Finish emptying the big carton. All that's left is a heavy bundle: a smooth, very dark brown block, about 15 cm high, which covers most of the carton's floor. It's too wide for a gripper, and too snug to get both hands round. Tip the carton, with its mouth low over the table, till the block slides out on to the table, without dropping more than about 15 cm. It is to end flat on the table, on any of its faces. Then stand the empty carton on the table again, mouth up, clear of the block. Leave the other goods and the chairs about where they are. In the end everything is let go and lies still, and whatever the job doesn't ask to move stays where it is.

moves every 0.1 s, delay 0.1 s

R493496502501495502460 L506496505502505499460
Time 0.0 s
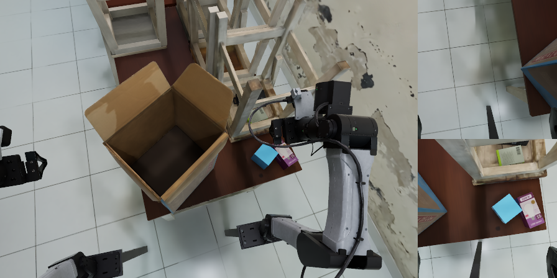C566 R568643323492589545598498520098 L393644291491589544598500521098

R485492503502490504460 L512491509504509497460
R475487506504483506460 L520486515508516496460
R467482507506479509460 L527481521511521495460
R461480507508475510460 L532478524513524495460
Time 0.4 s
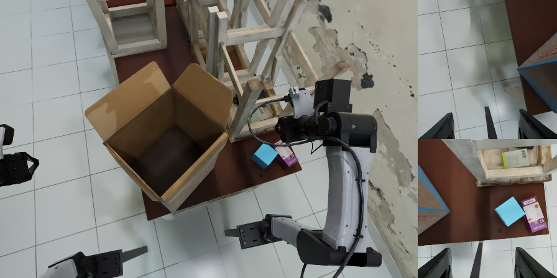C566 R565641325486588545596501529030 L396643293497588547599496512030

R458480507508473511471 L533476527515525494471
R458481509509473511486 L532478529516526494487
R457481510510473511500 L532479530517526495500
R457483511512472512500 L533479531518527495500
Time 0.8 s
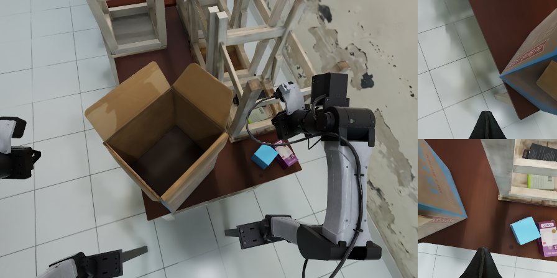C566 R555639327468584544587507550000 L404640299513583554599490491000

R457481512513472512500 L533479531519527495500
R457482514514473512500 L532481531519527495500
R456484515515473512500 L532482531520527495500
R456485515516473513500 L533485531520527495500
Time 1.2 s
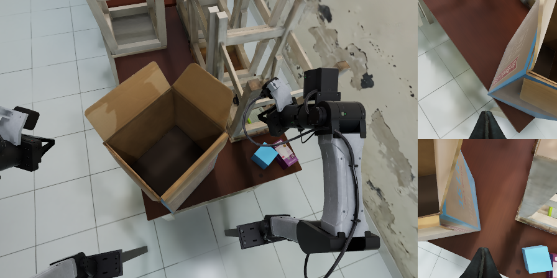C566 R544637330451577541572510569000 L412637307530574560594489468000

R457487514515473513500 L533488530520527495500
R457492514514473513500 L533493530519526495500
R457495515514473514500 L533495530519526495500
R457497514514473514500 L532496530520526495500
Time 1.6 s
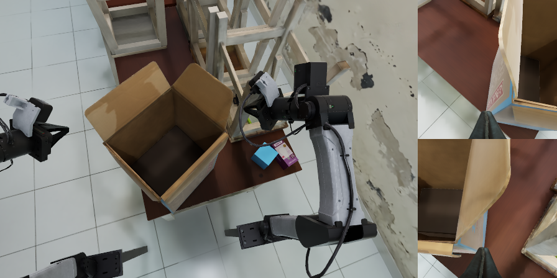C566 R534637335435567536554507584000 L420637316546564562584491446000

R459496513514474514500 L531495529520526495500
R468494509512480512500 L524494521516520496500
R471495507511482511500 L522494518515518496500
R474495505510484510500 L520495515514516496500
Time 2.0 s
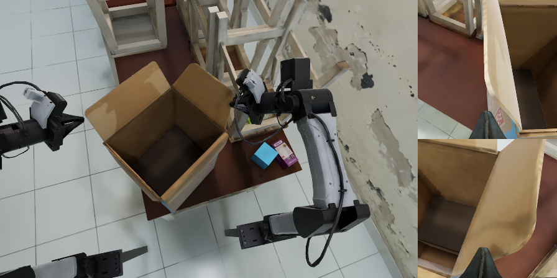C566 R525638339424558529537503593000 L426638323558555560573497432000

R474496505509484510500 L520496514513516496500
R477498505508485509500 L518499513511514496500
R482498503506488508500 L514498509509512496500
R484497501505490507500 L513497507508511496500
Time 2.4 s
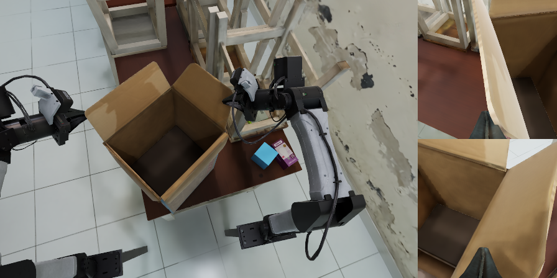C566 R520638342418552524527498596000 L429638327565549558566502425000

R485497500504490507500 L513497506507510496500
R484498500504490507500 L514498506507510496500
R484500501504490507500 L514499506507510497500
R484500501504490507500 L514499506507510497500
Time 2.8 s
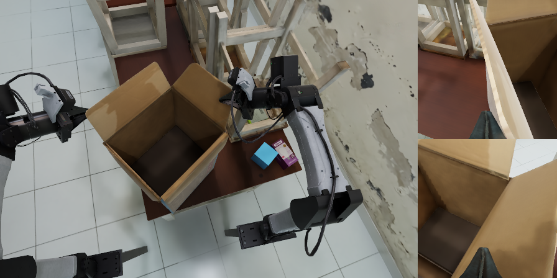C566 R518639342416549522523495597000 L431638329568546557563504422000

R487499499503492506500 L512500504505509497500
R490498498502493505500 L510499502504507497500
R492498497501495504500 L508498500503506497500
R492498497500495504500 L507498499503505497500
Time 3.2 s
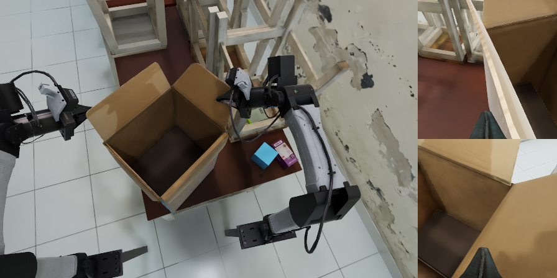C566 R517639343414547521520493598000 L432638330570544556560506420000

R492498497500495504500 L507498499502505497500
R492498497500495504500 L507499499502505497500
R494498497500496503500 L506498499501504498500
R496498498500497502500 L504500500501503499500
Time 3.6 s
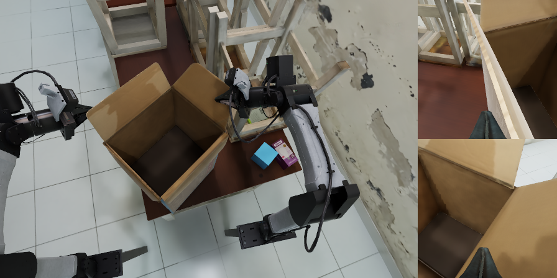C566 R515639343413545518517494598000 L433638330573541555557507418000

R498498499 L502500500
hold
hold
R500498500
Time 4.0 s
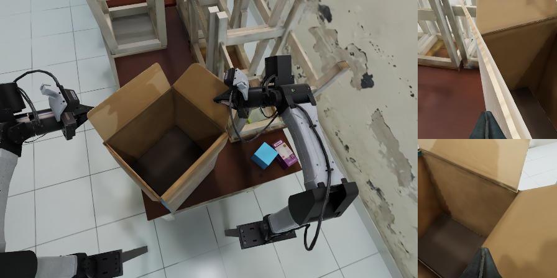C566 R515639343412544516515494599000 L434638330574541553556507417000

R500498500
R501498500
R501498500
R501498500
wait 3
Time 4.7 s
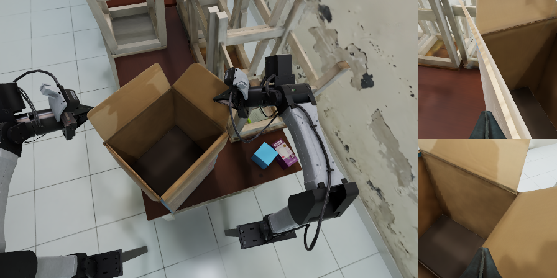C566 R514638343412544517515493599000 L434638330574541553556507417000

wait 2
R503502501499502500500 L493499494500496500500
R506504502 L485498489500492501500
R510507505499503500500 L478498477500486502500
R513510507499504501500 L471494466501481504500
R513511507499504501500 L472488467503481504500
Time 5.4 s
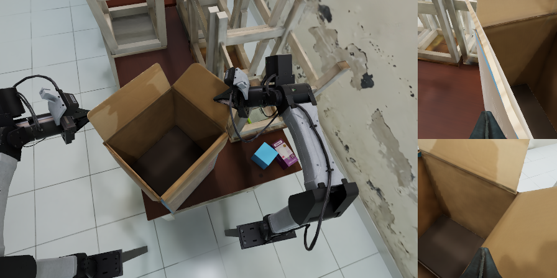C566 R516639343412544517516493598000 L431641325570543557561504421000

R514513508499504501500 L480486465505482505500
R515514509500504501500 L487492463504482505500
R515515509500504500500 L491500473501485503500
R519521511499506499500 L503498480502490502500
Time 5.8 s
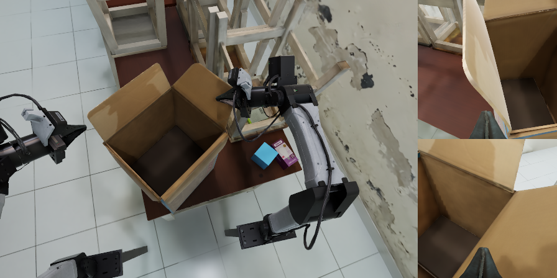C566 R516639344410540517515492599000 L428637313560544567571510430000

R523528514497508498500 L514499487503494501500
R525534514495509497500 L524505501501500501500
R527541515493510496500 L529502514502504501500
R526543515491511495500 L517498519503503501500
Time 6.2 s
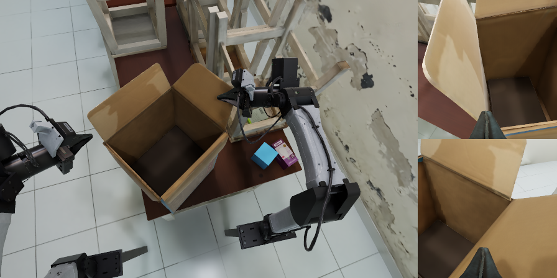C566 R518638344408534517513485598000 L436638311562544565568511428000

R527549517488512494500 L508497532502501500500
R528556520486513493500 L503492540504501500500
R529558520485514492500 L502488536505500501500
R529565521483515491500 L494492535504500500500
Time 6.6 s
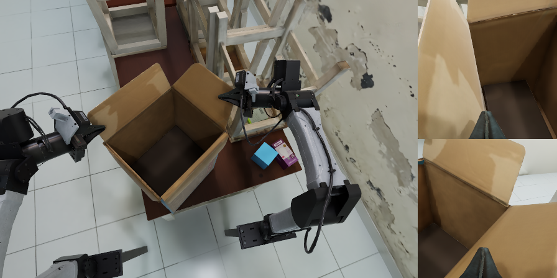C566 R518637344406529517511479597000 L439640321565546561565509424000

R529566521481515490500 L492492521504499500500
R529566522480516490500 L493491513505499500500
R529566522478516489500 L495492505505499500500
R528567522478517489500 L495490503505499500500
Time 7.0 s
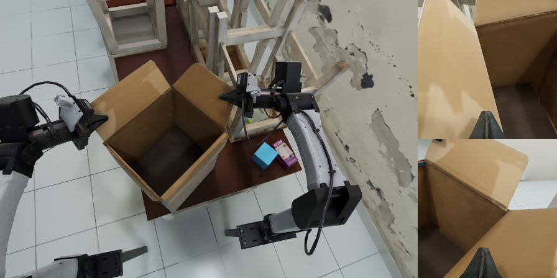C566 R518637344405527516510476597000 L439641325566546560564508424000

R528567522477517489500 L495490503505499500500
R528567522477517488500 L495490503505499500500
R528567522476517488500 L495491503505499500500
R528567522476517488500 L497492502504499500500
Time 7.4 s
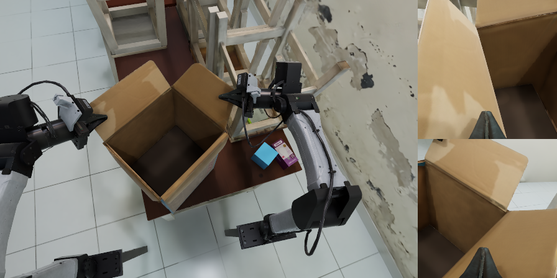C566 R518637344405527517510476596000 L438640326565545561564510424000

R528567522476517488500 L498494500
R528567522476517488500 L500496499
R528567522476517488500 L500497498
R528567522476517488500 L500498498
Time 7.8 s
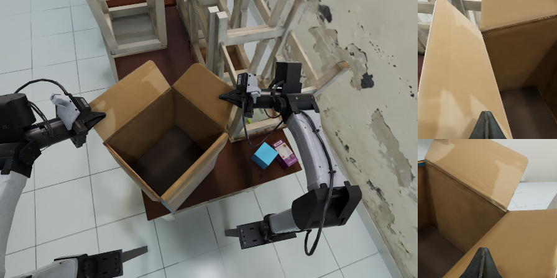C566 R518637344405527517510476596000 L438639327565543562565512425000

R528567522476517488500 L500498497
R500500500500500500500 L500500500
hold
R502502502
R502504502
R502504502
R508503499496504498500 L497501503499501500500
R514502497494507498500 L495502507498501499500
R527502490491511497500 L491504511
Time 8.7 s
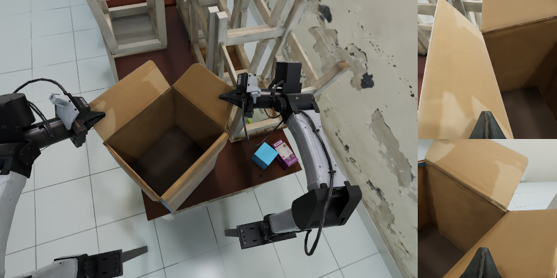C566 R518637344405527517510476596000 L437637327565542563565513425000

R539501483488516496500 L489510514496502499500
R539502480487516496500 L490518514494503499500
R532505476488514497500 L491522512493503499500
R526510477488512498500 L494522508494503499500
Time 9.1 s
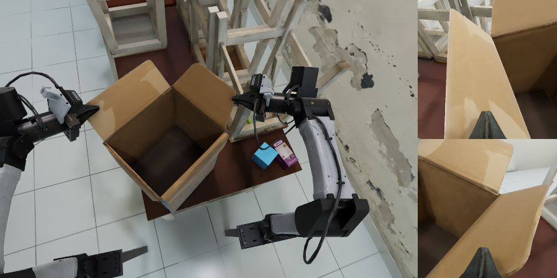C566 R530635341409530528523482596000 L433637331565541564565513425000

R523515479488511498500 L496519506494503499500
R522513483489510498500 L496518506494503499500
R516510486492508498500 L497517506494503499500
R512510486493506499500 L498518505494503499500
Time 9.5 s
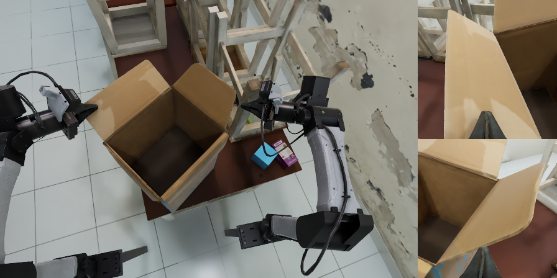C566 R536638337412534532531490595000 L432638333567540563564513424000

R509511487494505499500 L499518503494502499500
R508511488494505499500 L499517503494502499500
R508510489495505499500 L499517503493502499500
R508510488495505499500 L499517503493502499500
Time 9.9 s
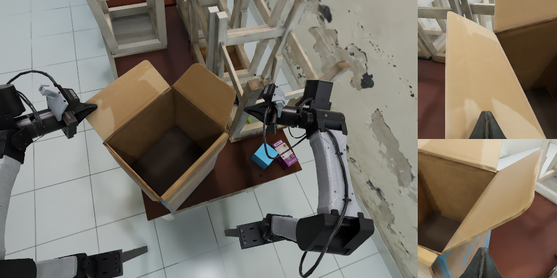C566 R538641336413535533533493594000 L431639333567540562563513424000

R508509488495505500500 L499518504493502499500
R507508489495504500500 L499517503493502499500
R505506491496504500500 L499517502494501499500
R503504492497503500500 L500516502494501499500
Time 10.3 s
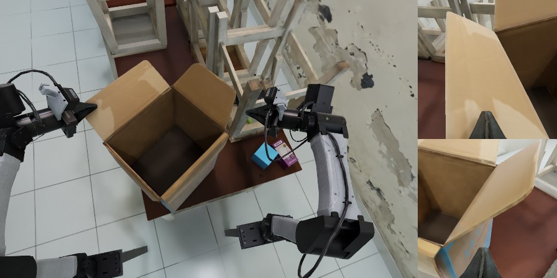C566 R539642335413536535536496593000 L431639334568540562563513423000

R502503492497502500500 L500516501494501499500
R502502492498502499500 L500516501494501499500
R502502492498502499500 L500516501494501499500
R502502493498502499500 L500516501494501499500
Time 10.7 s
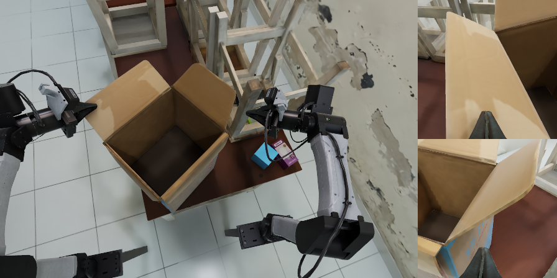C566 R539643334413536535536496593000 L431640334568540561562513423000

R501502496 L500513501495501499500
R501502499 L500507500496501499500
R501503500
L501498499
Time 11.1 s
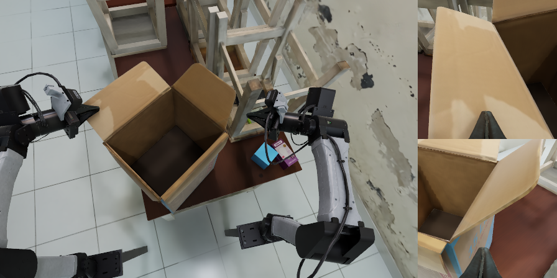C566 R540643333414537535537497593000 L431644334569543558562507422000

L501496500
L500496500
L500497500
L500498500
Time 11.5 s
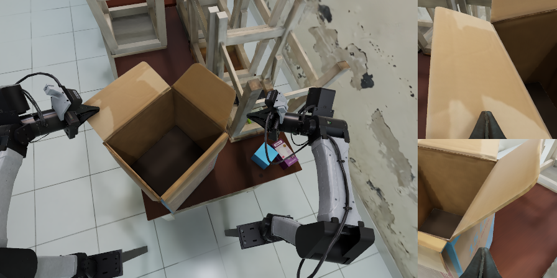C566 R540643333414538536537498593000 L431644334569543558562507422000

hold
hold
R499506501 L496505504
R499513501 L493511508500502499500
R499525500500499500500 L488522513500503499500
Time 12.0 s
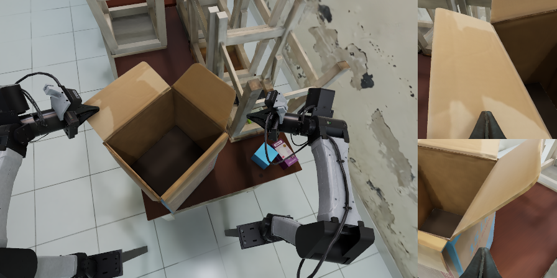C566 R540646332414538534537501593000 L430644334569543558561507421000

R500531502503498499500 L486533516499505498500
R500534503505497499500 L489539512499507498500
R500535505508496498500 L493539509500509498500
R500523507510496498500 L498526504502508499500
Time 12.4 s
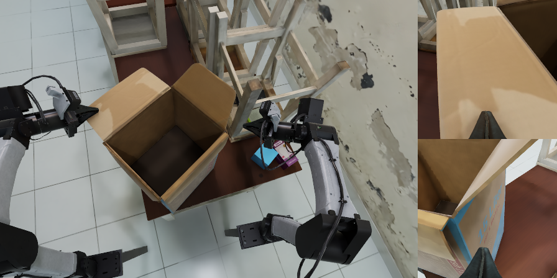C566 R540658330414540531537507593000 L425655339573543553558503418000

R500525508510496498500 L503527499502508498500
R500531509509496499500 L506531495501509497500
R500528509507496499500 L506528494500508497500
R500531509506496500500 L509538491498509496500
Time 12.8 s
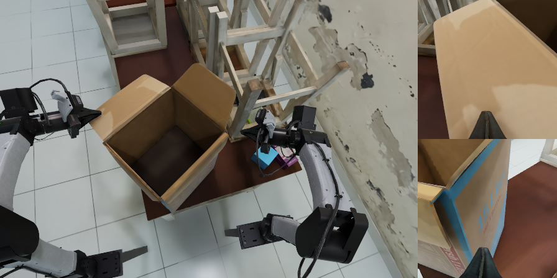C566 R539668329414541529535506594000 L426661339577541549551505414000

R500531509508496499500 L513542487498511496500
R499526507508496500500 L512536487498509496500
R499530508507495500500 L516535483497510496500
R498532509508495500500 L521533479497511495500
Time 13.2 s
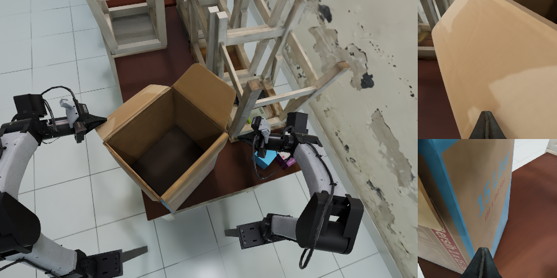C566 R540678329413541528533505594000 L428670337582539543545504411000

R498527508507495500500 L520527481497509496500
R496530508507494501500 L520531479495509496500
R494531510508493501500 L522533478495509496500
R494527508507494501500 L520530480494508496500
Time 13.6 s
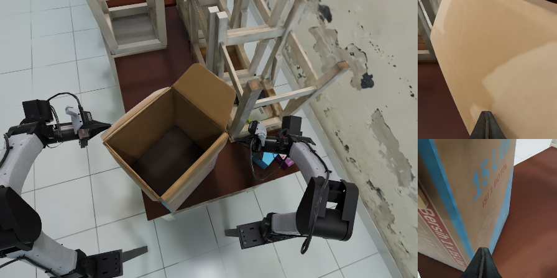C566 R540688330413542525530505595000 L430675334585537538538507408000

R493530507507494501500 L513539482494506496500
R491531508508493502500 L506545485494504496500
R491526507507493502500 L505540487494503497500
R489527506506492502500 L497541488496501497500
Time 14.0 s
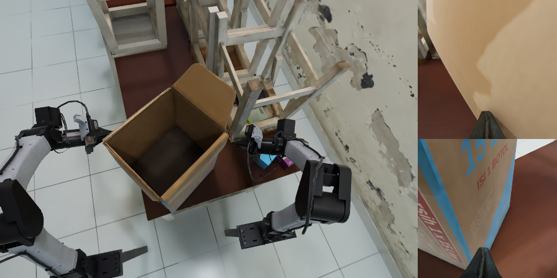C566 R539699331412543522527507596000 L433685331587537532534501406000

R487524506507491502500 L488539489498498498500
R485527507507491502500 L482541488499496497500
R484528508507490503500 L481545483498495497500
R484527510508490503500 L483544478499496497500
